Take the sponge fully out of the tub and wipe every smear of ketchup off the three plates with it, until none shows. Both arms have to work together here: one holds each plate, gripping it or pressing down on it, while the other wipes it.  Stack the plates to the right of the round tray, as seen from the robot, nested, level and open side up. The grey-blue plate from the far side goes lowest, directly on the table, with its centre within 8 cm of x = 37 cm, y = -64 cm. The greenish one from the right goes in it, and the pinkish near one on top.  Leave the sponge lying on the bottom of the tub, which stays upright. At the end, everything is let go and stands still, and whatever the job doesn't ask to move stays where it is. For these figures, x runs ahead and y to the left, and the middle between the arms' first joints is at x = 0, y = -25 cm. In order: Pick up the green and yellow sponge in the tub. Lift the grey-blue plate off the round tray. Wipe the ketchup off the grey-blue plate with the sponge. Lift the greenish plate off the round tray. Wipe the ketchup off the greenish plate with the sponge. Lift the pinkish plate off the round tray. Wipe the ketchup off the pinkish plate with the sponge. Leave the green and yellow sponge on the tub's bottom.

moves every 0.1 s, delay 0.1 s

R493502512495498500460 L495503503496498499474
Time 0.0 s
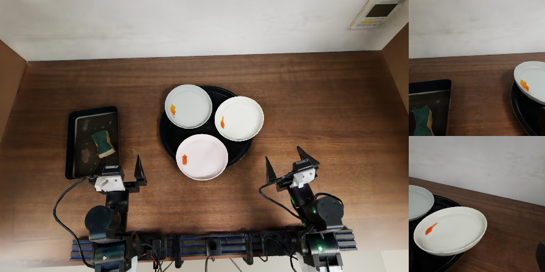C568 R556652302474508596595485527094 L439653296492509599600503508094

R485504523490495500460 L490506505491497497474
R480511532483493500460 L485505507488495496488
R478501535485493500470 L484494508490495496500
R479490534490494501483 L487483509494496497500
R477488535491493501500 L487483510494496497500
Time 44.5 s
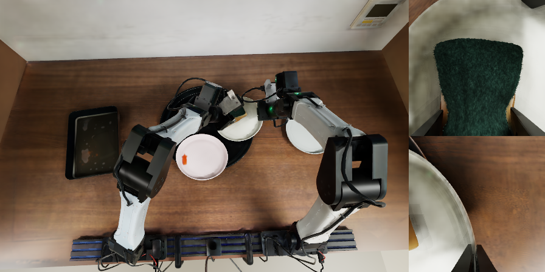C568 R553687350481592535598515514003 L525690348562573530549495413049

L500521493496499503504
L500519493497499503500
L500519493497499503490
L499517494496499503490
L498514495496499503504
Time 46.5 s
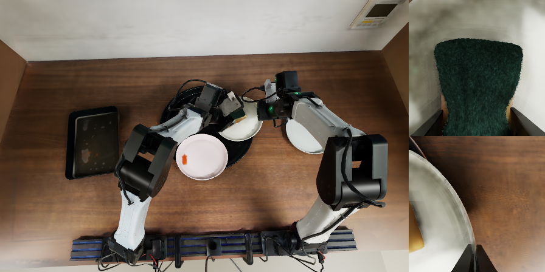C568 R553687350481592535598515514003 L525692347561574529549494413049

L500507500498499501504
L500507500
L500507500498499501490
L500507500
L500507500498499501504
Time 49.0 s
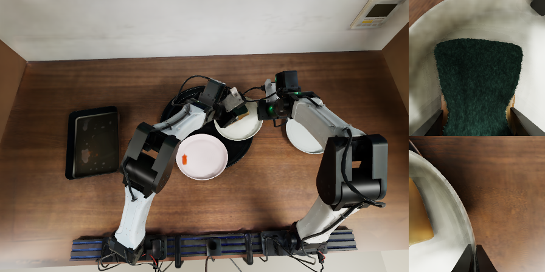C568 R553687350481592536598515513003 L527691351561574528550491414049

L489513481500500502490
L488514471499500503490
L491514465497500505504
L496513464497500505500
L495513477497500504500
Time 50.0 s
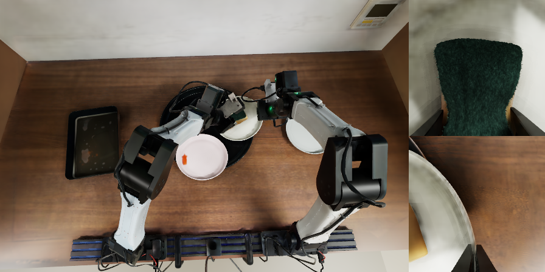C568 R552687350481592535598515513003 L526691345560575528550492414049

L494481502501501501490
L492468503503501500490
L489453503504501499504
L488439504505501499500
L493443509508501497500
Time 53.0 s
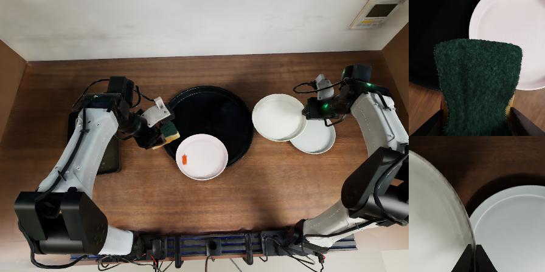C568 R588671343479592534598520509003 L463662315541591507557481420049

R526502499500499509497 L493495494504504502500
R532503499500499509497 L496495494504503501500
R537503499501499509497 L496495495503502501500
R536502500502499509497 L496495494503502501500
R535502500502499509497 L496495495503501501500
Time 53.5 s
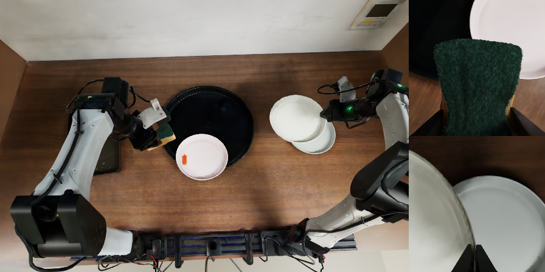C568 R603671340475591533597524507003 L461662315539592507555483419049

R535505500502499509497 L496495495503501501500
R536508500503499509497 L496495495503501500500
R534510500503499509497 L496495495503501500500
R523520501503499508497 L496495494503501500500
R512526504503499507497 L497495494503501500500
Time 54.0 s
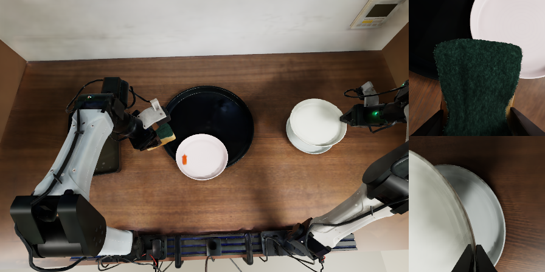C568 R620674337471590532596529506003 L461662315539592507555483419049

R502527504502499507497 L497495494503501500500
R497528504501500508497 L497496494
R495528500500501508497 L497496494
R494527499499501509497 L497496494
R493522498499502509497 L497496494
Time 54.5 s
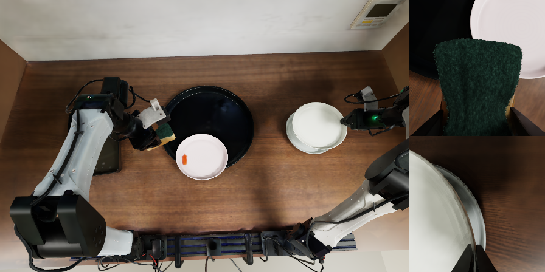C568 R623681338471590534596528510003 L461662315539592508555483418049

R493520499499502508497 L497496494
R493519499500502508497 L497496494
R493519499499502508497 L497497496
R493520499499502508497 L498499498
R493521499499502508497
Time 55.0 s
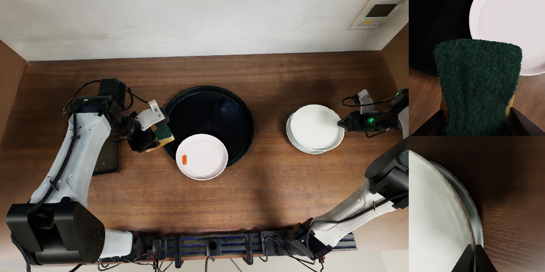C568 R623685338471589534596528510003 L460661313539592509555485418049

R493520498499502509497
R492517498499502509497 L500500499500501500490
R493514498499502508497 L500500500500501500504
R493512499499502508497
R493511499500502508497
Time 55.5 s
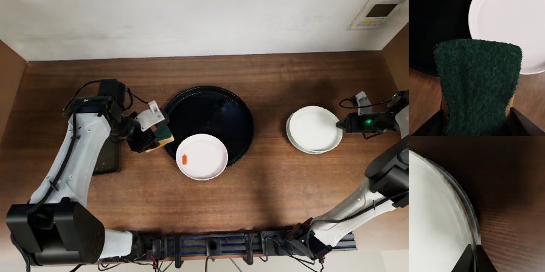C568 R623687338470589533595528510003 L460661313539592509554485417049

R494511499500502508497
R493511499499502508497
R493511499499502508497
R494511499499502508497
R494511499499502508497
R494511499500502508497
R494510499500502508497
R494510499500502508497
R493510499499502508497
R493510499499502508497
R493510499500502508497
R494510499500502508497
R493510499499502508497
R493510499499502508497
R493510499499503508497
R494510499499503508497
R493510499499502508497
R494510499499502508497
R494510499499503508497
R494509500500503507497
R493509499499503508497
R491514499499502508497
R489518499499502508497
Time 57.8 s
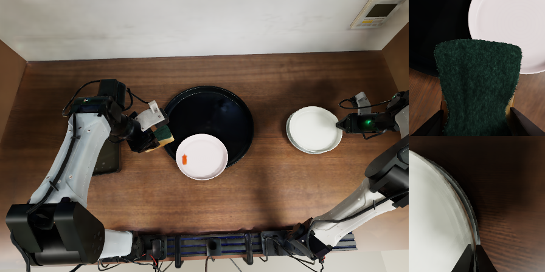C568 R623688338470589533595528510003 L460661313539592509554485417049

R488518499499502508497
R489515498499503508497
R490511499499503508497
R491510499499503508497
R493504500499503508517
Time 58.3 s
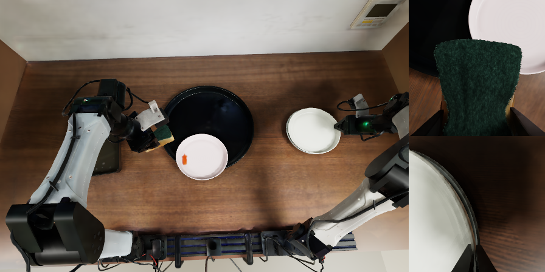C568 R623690337470589533595528510003 L460661313539592509554485417049

R496500500499502508517
R496495501500502507512
R498490504501502506500
R503479506501503505507
R508467509502503505506
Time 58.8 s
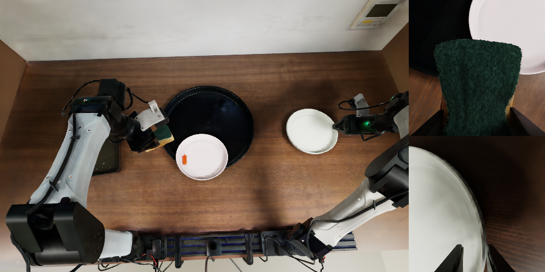C568 R622688336468589531595531510021 L460661313539592509554485417049

R515453512503503504500
R518445513503502504500
R499461508502502504500
R480480502501501504500
R466491494498501506500
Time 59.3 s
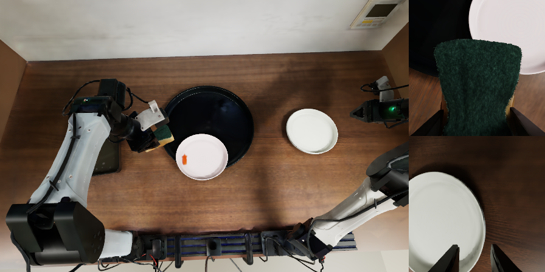C568 R626669338468589532595530509025 L460661313539592509554485417049

R457488493499501506500
R453487493500502504500
R452491492499503504500
R465494493498504505500
R466497493497504505500
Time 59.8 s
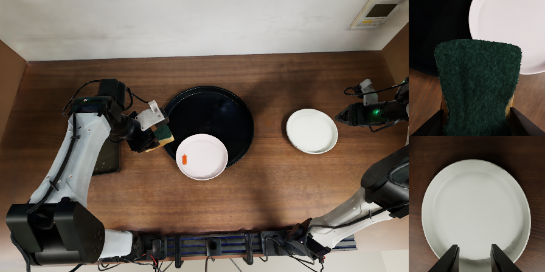C568 R610666334466589530594532511025 L460661313539592509554485417049

R463499491497504505500
R454498489496504505500
R465496493498504504500
R467496493498504504500
R464498490497505504500
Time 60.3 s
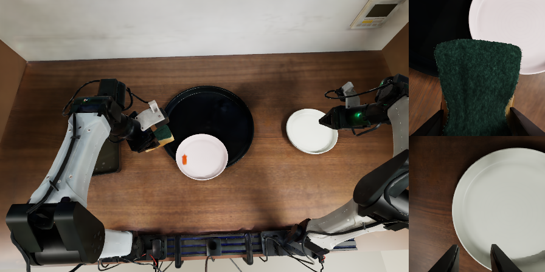C568 R597666331464589528593534511025 L460661313539592509554485417049

R455499488495504504500
R466497492496504504500
R468498492496505504500
R465501489496505504500
R455501487495504504500
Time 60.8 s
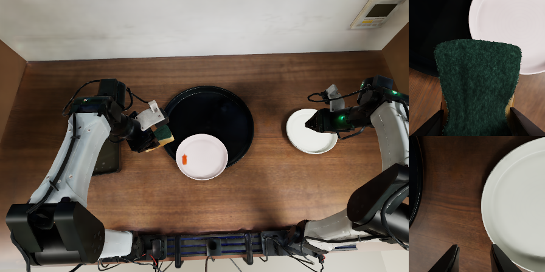C568 R584665327464590525593535511025 L460661313539592509554485417049

R467498491496504504500
R468498491496505504500
R465501489496505503500
R456501486495504503500
R468500490496505503500
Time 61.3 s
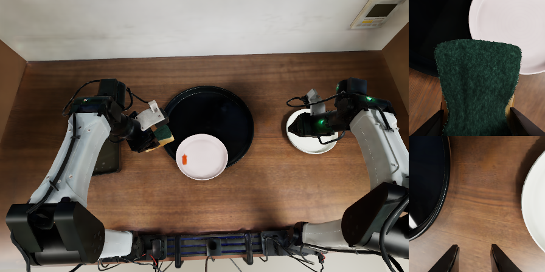C568 R569665323463590523593535512025 L460661313539592509554485417049

R470500490495506504500
R466502488494506504500
R457502486494505504500
R468501489495505503500
R470500489495506503500
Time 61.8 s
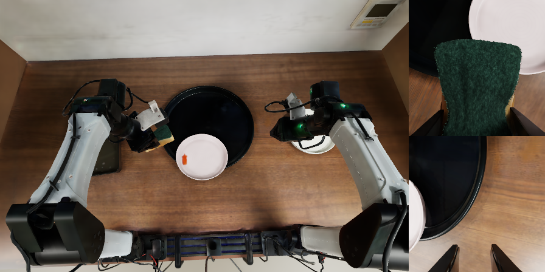C568 R554665320462590521592537512025 L460661313539592509554485417049

R466501488494506503500
R458502486494505503500
R470502489495505503500
R471504489494506502500
R468506488494506502500
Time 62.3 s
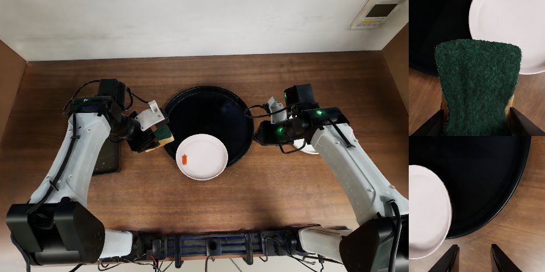C568 R541664316461590519592538511025 L460661313539592509554485417049

R462507486494505502500
R473507488494506502500
R483513492495507502500
R489518495496506501500
R490521494495505501500
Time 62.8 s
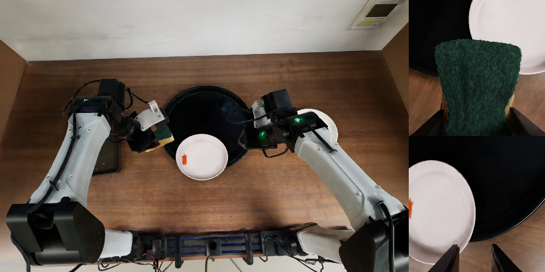C568 R530667314460590518592539510025 L460661313539592509554485417049

R491519494495504501500
R493519494494504501500
R494519494494503500500
R494519495494503500500
R494519495494503500500
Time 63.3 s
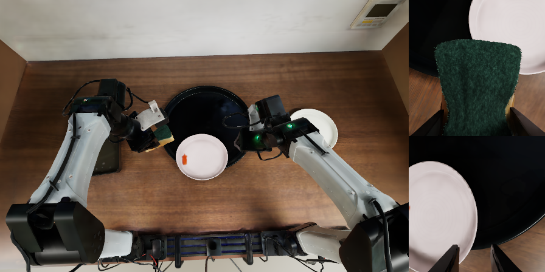C568 R527671313460589519591539509025 L460661313539592509554485417049

R495519494493503500500
R495519494493503500500
R496517494494503500500
R497514494494503500500
R498512494494503500500
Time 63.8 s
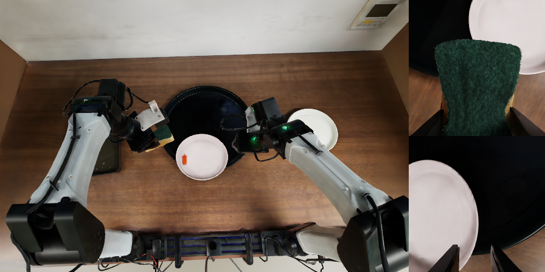C568 R526674313459589519591540509025 L460661313539592509554485417049

R497511495494502500500
R497510495494502500500
R497510495495502500500
R498510495495502500500
R498509495495502500500
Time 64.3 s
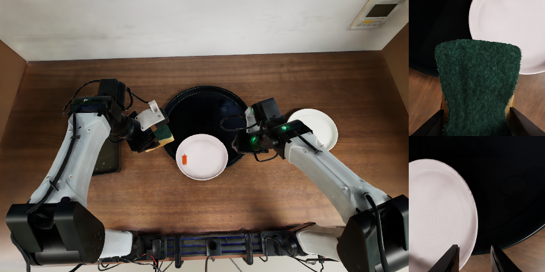C568 R526674313460590518591540508025 L460661313539592509554485417049

R498509495495502500500
R498509495495502500500
R498509495495502500500
R498510495495502500500
R498509495495502500500
R499507496496502500500
R499504498497502500500
R499504498
R499504498
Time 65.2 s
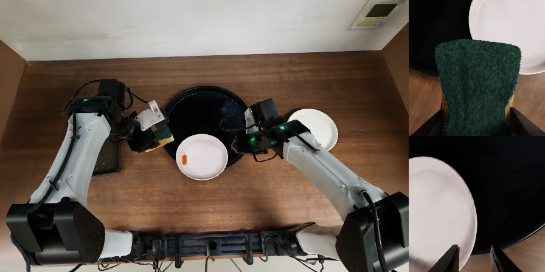C568 R525675312460590517592539506025 L460661313539592509554485417049

R499504498
R499504498
R499504498
R499504498
R499504498
R500503498
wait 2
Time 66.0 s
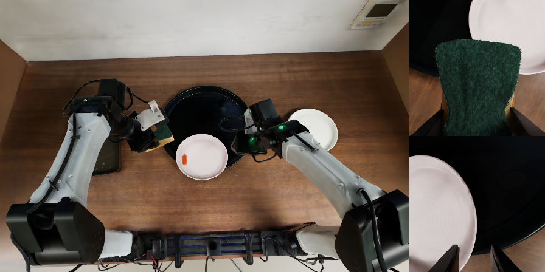C568 R525676312460590516592539505025 L460661313539592509554485417049

hold
R495511499 L514502498
R491520500 L528505497
R489524499 L539508495
R492521498499500499500 L545511489497499500500
R493516500 L541512486496497500500
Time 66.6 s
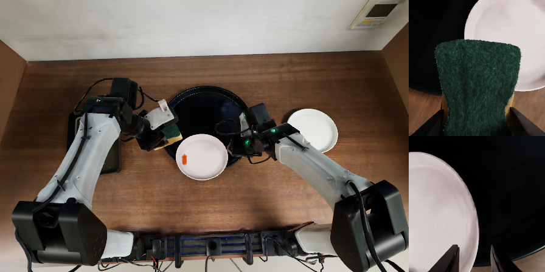C568 R522682312460590515592540505025 L468661315540591510552486416049

R494514501 L540513487497496501500
R494514501 L538515487497496501500
R495513500 L535515487497496502500
R497509500 L523513489497496503500
R498508501 L511520491497496503500
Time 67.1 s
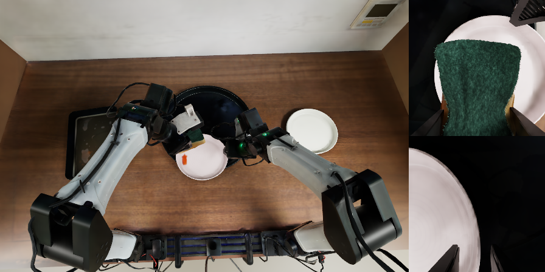C568 R520688312460591515592539505025 L486664313543590510551485415049

R497507502 L504526493497496503500
R497507501 L501530491496497504500
R498506500 L502528490496499504500
R498505501 L501524490497499504500
R498504501 L501521491498499503500
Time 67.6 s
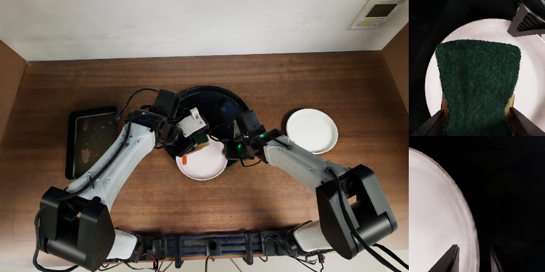C568 R519691312460591515592539505025 L489670313543590511554484417049

R498504501 L501520491498500503500
R498503501 L501520491497500504500
R499503501 L501520490497500504500
R499503501 L500519491498500503500
R499502501 L499516491498500503500
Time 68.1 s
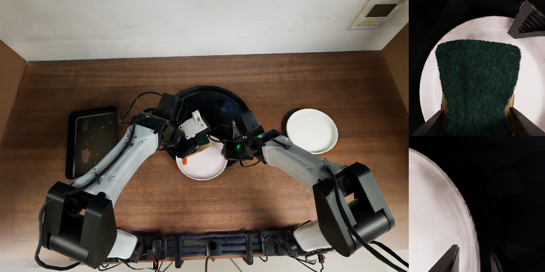C568 R518692312461591515592539505025 L490674313543590511554484417049

L499513491498500503500
L499512491498500503500
L499512491498500503500
L499511491498500503500
L499511492498500503500
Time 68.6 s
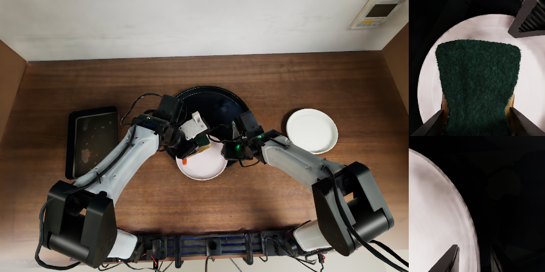C568 R518692312461591515592539505025 L490675313543590511554484417049

L499511492498500503500
L499511492498500503500
L499510492498500503500
L499510492498500503500
L499509493498500503500
L499508494498500503500
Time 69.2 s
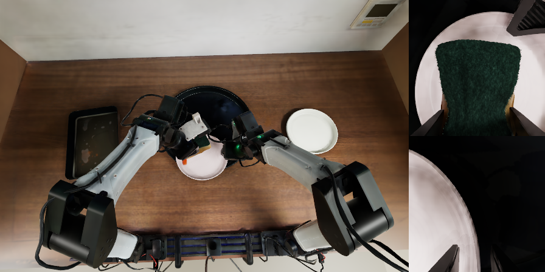C568 R518692312461591515592539505025 L490676312542590510554484417049

L499508494498500503500
L499507494
L499506494
L499506494
L499506495
L499504497
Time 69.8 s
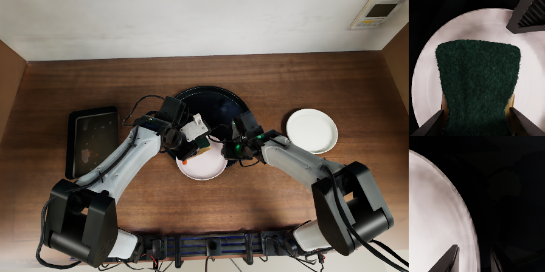C568 R518692312461591515592539505025 L490677311541591509554484417049

L499502498
L499502499
L500502498
L500501499
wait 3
R500500500500500499474 L499512497
R500500500500500499474 L499521495
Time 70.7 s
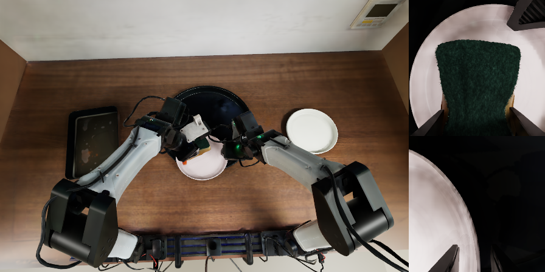C568 R518692312461591515592539505015 L489678311540591509554484418048

R500500500500500500494 L499522494
L499519495
L500515497
L500514498
L500510498
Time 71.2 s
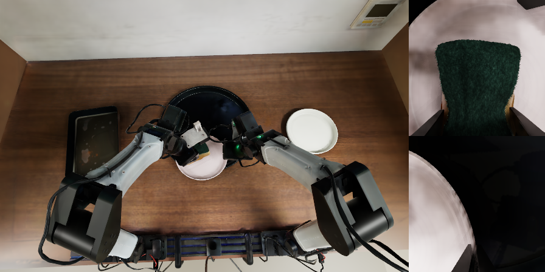C568 R518692312461591515592539505003 L489686309540591508554484418048

L500508499
L501507499
L501508499
L500509498
L500509499
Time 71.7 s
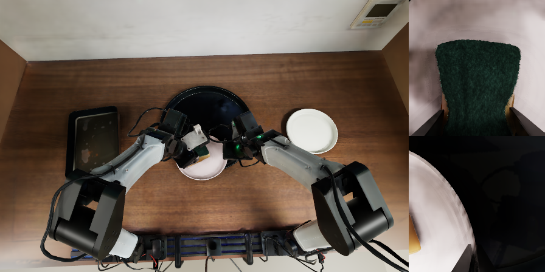C568 R518692312461591515592539505003 L489689308540591508554484418048

L500508498
L500507498
L499506498
L499505498
L499505498
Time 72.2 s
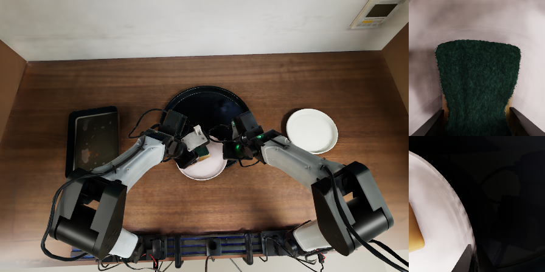C568 R518692312461591515592539505003 L489690308540591509554485417048

L499505498
L499505498
L499505498
L499505497
L499504497
L499504497
L499504497
L498502490
L496499482
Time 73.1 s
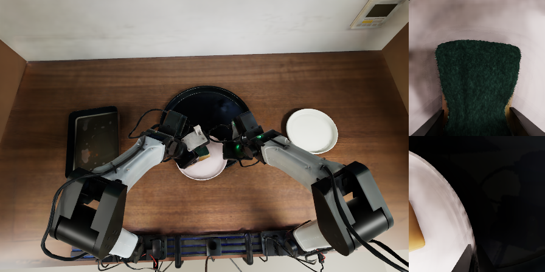C568 R518692312461591515592539505003 L489690308540591510554485417048

L501499477
L506498475
L501501487
L494503499
L493505510
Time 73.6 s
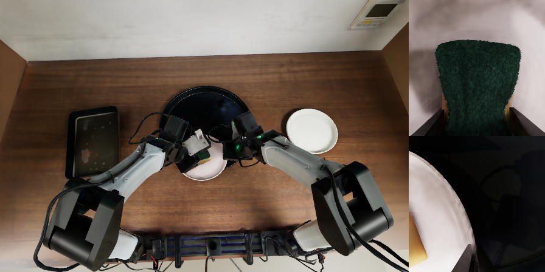C568 R518693312461591515592539505003 L490690305540591512554487417048

L496506519
L497507525
L498508526
L494505512
L490502497501500503500
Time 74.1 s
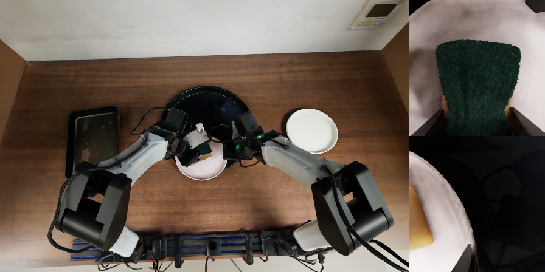C568 R518693312461591515592539505003 L492691310543590507553481417048

L489499486501500503500
L488497477501499503500
L494496472500499503500
R501500502 L500497471499499503500
R502500503 L497501484498499503500
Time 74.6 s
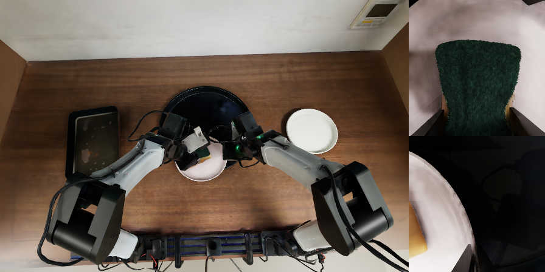C568 R517693311460591514592540505003 L490690306542590511554485417048

R502500502 L492502495498500502500
R502500502 L491504505
R502500502 L493505512
R502499502 L494489513
R502500502 L494474512
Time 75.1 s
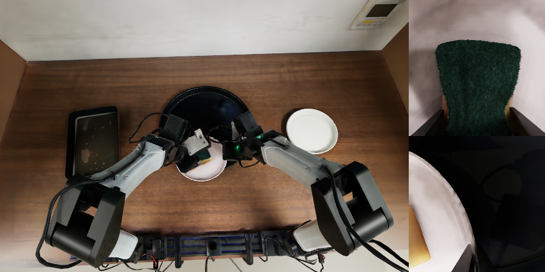C568 R517693312460591514592540505003 L491690305542590508554483417048

R501500502 L492459514502499502500
R501500502 L492449518505498500500
R501500502 L494440524509498498500
R501500502 L484444527513495497500
R501500502 L472452527514493498500
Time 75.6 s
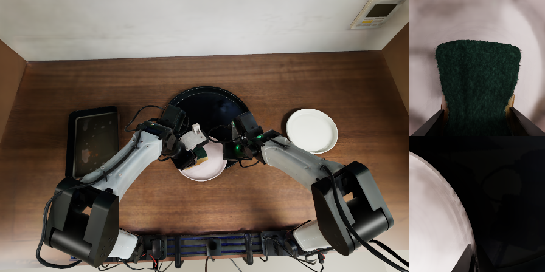C568 R517693312460591514592539505003 L487681304537593501557478420048

L461461522512491499500
L472469519510494499500
L471473518511494499500
L467475516510493500500
L458476515510491500500
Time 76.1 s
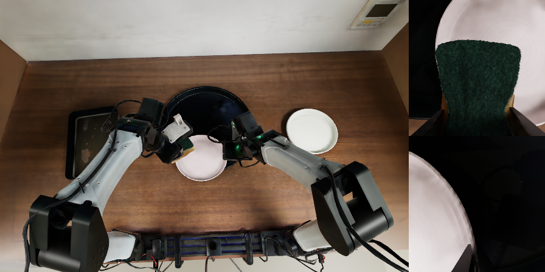C568 R517693312460591514592539505003 L475675309536593510566482427048

L468479510509494501500
R500490501 L467482508508495501500
R500481501 L463484506508494501500
R499472502 L455485507508491501500
R497473503 L468485505507494501500
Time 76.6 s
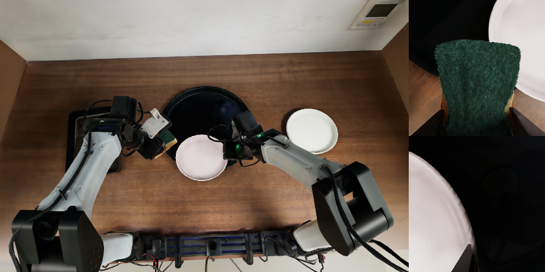C568 R519692311463592513593537504003 L459672313533592519576486436048

R498463506503500504497 L469484505507495501500
R500453507504499505497 L464484506507494502500
R500444509505499506497 L456484507508491502500
R498452511506499507497 L468483506508494502500
R509465512506499507497 L468483507508494502500
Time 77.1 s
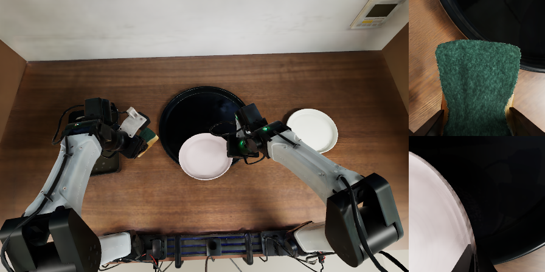C568 R522682311467594512594533503003 L445672313529592525584488447048

R521475510505499506497 L463482509508494502500
R530476510505499506497 L454482511509491502500
R517477506505497507497 L466481512509494502500
R516479505504495507497 L466481514509495503500
R520482505504495508497 L461480517509494503500
